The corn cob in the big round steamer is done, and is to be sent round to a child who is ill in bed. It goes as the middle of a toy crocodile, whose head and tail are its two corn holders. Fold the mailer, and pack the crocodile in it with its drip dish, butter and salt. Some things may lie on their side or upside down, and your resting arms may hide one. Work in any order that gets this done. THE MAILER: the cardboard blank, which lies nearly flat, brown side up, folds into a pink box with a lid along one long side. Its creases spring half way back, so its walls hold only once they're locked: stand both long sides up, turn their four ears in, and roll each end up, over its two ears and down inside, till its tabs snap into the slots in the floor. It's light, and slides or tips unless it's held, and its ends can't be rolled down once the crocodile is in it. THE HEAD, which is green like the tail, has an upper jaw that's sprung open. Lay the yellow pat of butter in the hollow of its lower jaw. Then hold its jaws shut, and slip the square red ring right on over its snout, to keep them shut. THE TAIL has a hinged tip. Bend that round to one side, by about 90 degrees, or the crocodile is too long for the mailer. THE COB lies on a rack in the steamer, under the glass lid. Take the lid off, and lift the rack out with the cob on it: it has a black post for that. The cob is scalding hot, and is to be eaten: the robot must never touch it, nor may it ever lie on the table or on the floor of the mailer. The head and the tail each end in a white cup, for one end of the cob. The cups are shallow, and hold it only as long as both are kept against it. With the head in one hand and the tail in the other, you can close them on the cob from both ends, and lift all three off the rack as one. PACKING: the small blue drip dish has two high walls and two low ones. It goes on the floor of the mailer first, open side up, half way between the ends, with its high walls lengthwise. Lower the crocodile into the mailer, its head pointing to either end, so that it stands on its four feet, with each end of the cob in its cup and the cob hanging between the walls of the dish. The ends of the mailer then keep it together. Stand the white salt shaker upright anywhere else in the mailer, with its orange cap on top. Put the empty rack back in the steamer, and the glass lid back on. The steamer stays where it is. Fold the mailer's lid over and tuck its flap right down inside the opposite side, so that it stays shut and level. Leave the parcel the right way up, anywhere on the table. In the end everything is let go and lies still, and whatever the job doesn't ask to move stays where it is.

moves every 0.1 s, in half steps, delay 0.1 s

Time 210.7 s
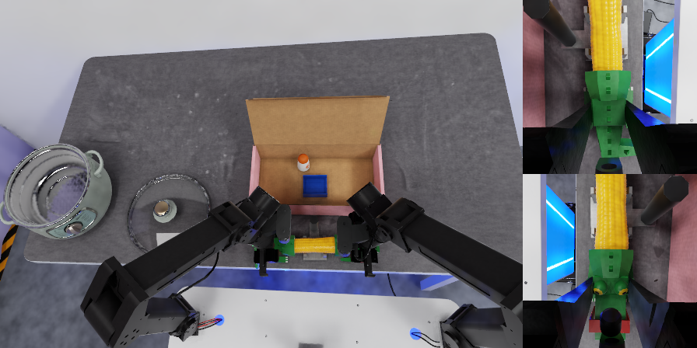C566 R523728299469595497505505600038 L484729298533595501496503400036

R492496504 L506496502
R492496504 L506498502
R494496504 L506496502
R494496504 L506496502
R494498502 L506498502
R494498502 L506496502
R494498504 L506496502
R496498504 L506498502
R496498504 L506496502
R496498502 L506496502
R496498504 L506498502
R496498504 L506496502
R496478504 L506476502
R496456504 L506456502
R496428504 L506426504
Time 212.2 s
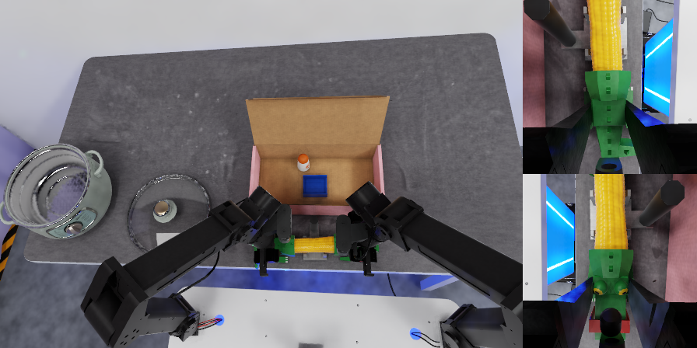C566 R522726299469595498505504600038 L484727298532595501496502400036

R498410504 L508406506
R498402504 L508398508
R498402504 L507398510
R499428526 L508424532
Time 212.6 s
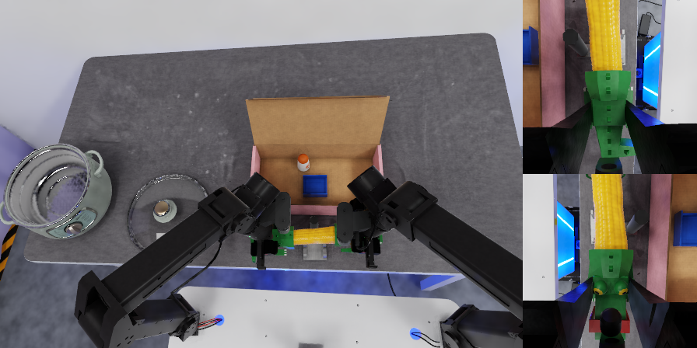C566 R522707302469595499507503600038 L484709300531595502497503400036

R502454548 L511448554500502494490
R503482562 L513476567498504494490
R503492564496498504490 L514486571500506496490
R501498554 L513492559500506496490
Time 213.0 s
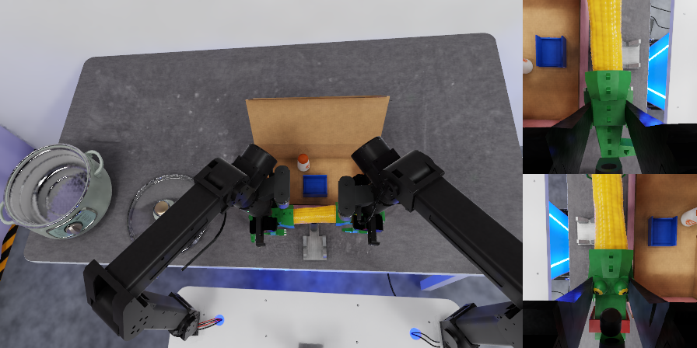C566 R524701314469595499508504600038 L485703313531595501497502400036

R501496554 L511492560500506494490
R501496560 L513490565500506494490
R501498556 L513490561502504494490
R499498550498498504490 L511492554502504494490
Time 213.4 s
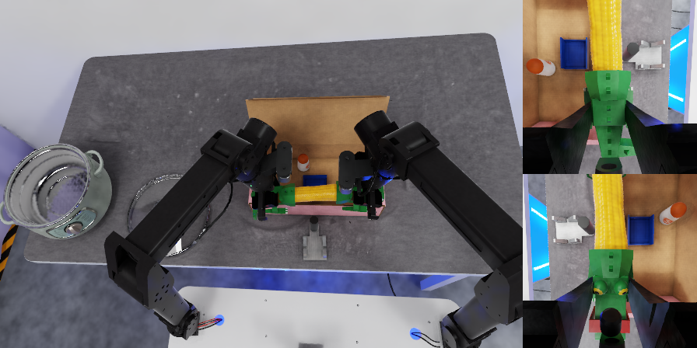C566 R525701325469595499508504600038 L486703324532595501496502400036

R498498542 L510492548500504496490
R498498538 L512492543500504496490
R498498530 L510492536500504494490
R497498522 L509492526500504494490
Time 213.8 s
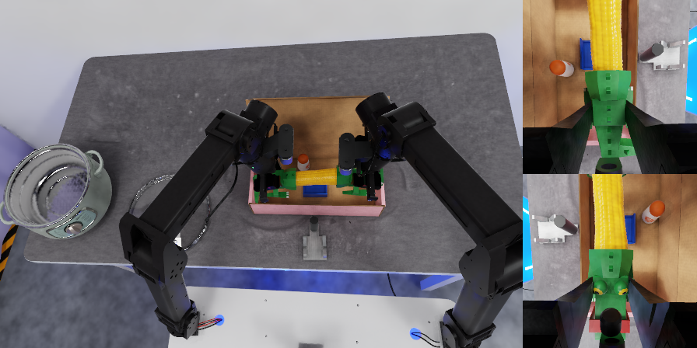C566 R526702334469595499508504600038 L487704333531595501496503400036

R497502514 L509496520500504494490
R497506510 L509500516500504494490
R494508508 L509502514
R495508510 L509502514
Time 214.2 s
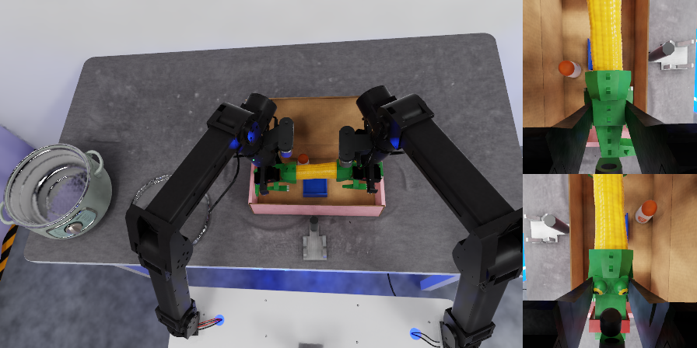C566 R526703338469595498508504600038 L487705337532595500495502400036

R497506512 L509500514
R497506512500500504490 L509500516
R496504508 L509498512
R494502504 L508496508
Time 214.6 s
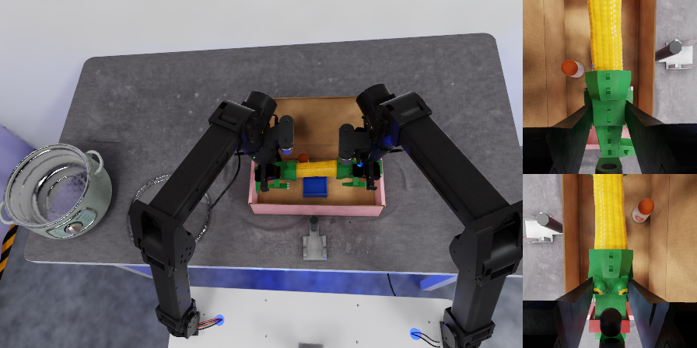C566 R526704340469595499508504600038 L488706339532595500495502400036

R496500500 L508494504
R496500500 L508492504
R496498500 L508492504
R496498500 L508492504
R496500500 L508492502
R496500500 L508494502
R496500500 L508494500
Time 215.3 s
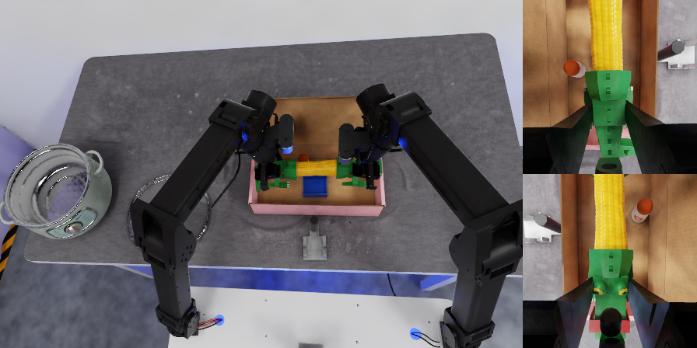C566 R526704340469595499508504600038 L488706340532595500494502400036

R496498500 L508494502
R494500500 L508494500
R496500500 L508494500
R496500498 L506496500
R494498498 L506496500
R494498498 L508496500
R496498498 L508496500
R496498498 L506496500
R494498498 L508496500
R494510498 L508506500
R496522498 L508518500
R496530498 L508526500
R494528500 L508526500
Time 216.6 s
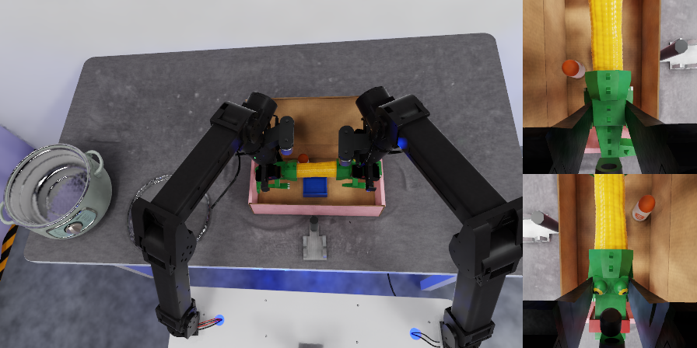C566 R526708340469595498508505600038 L488709340532595500494502400036

R494524500 L506524500
R494520500 L506518500
R494516500 L508512500
R494510500 L506504500
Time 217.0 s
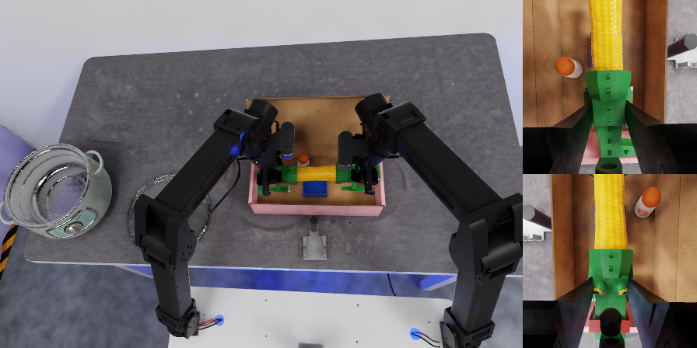C566 R526712340469595499508504600038 L488714340532595500494502400036

R496510500 L506506500
R496512498 L506508500
R496514498 L506510500
R496514498 L506510500
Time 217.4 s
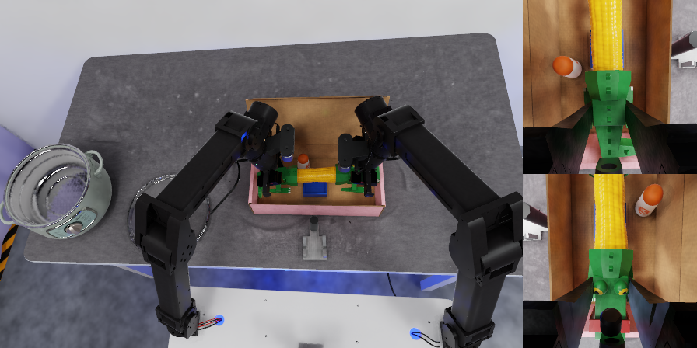C566 R526714340469595499508504600038 L488716340533595500494502400036

R496510500 L506506500
R496504500 L506500500
R496500500 L506498500
R494500498 L506498498
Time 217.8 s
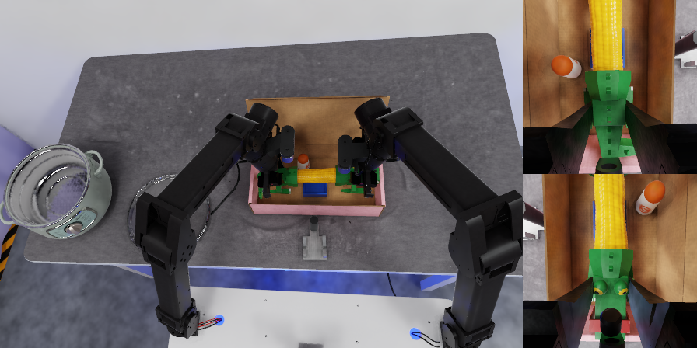C566 R526716340469595499508504600038 L488717340533594501494503400036

R494500498 L506498498
R496500498 L506498498
R494500498 L506498498
R494500498 L506498498
R496500498 L506498498
R494500498 L506498500
R494500498 L504498500
R494500498 L504498500
R494500498 L504498500
R494518498 L504518500
R494534498 L504532500
R494530498 L504530500
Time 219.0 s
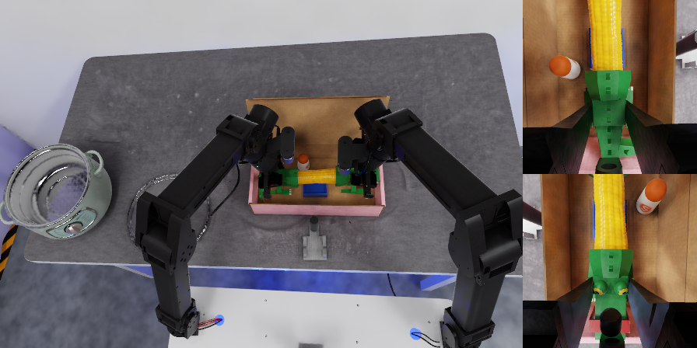C566 R526719340469595498508504600038 L488720339533594500494502400036

R496524500 L504524502
R496520500 L504522502
R496520500 L504522502
R496518500 L504518502
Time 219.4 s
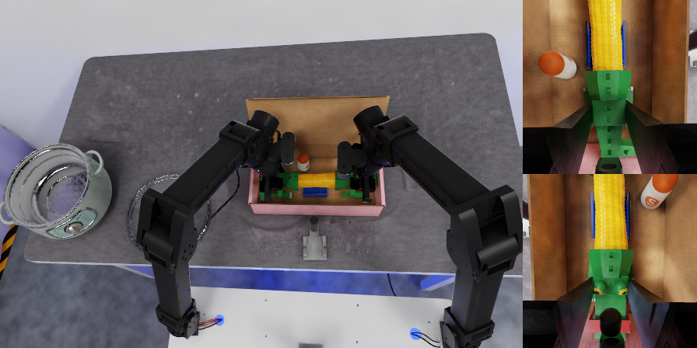C566 R526723340468595498508504600038 L488724339534594500494502400036

R496512500 L504512502
R496510500 L504512502
R496512500 L504514500
R496516500 L504516500
